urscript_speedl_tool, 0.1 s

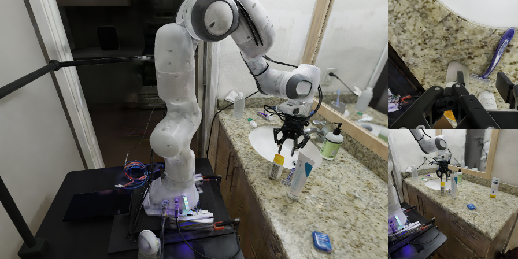R 382 522 682, -13 97 -22, 95 5 -32, 46. Camera 625, 0 52 86, 100 0 0

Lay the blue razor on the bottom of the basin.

speedl(in_tool([0.007, 0.069, 0.033, 0.01, -0.07, 0.34]), a=5)
rq_move(122)
